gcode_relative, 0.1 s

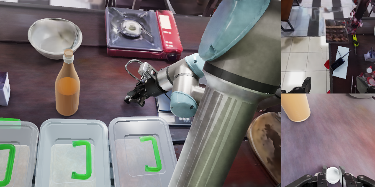R 570 -243 29, 21 48 -85, 91 -41 -1, 28. L 380 555 510, 46 0 -89, -1 -100 0, 88. Camera -1 -2 860, 56 -27 -79, -16 -96 22

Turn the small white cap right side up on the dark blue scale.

T1 G91 G1 X3.0 Y0.2 Z0.9 A-5.4 B2.6 C-0.5 S0.0
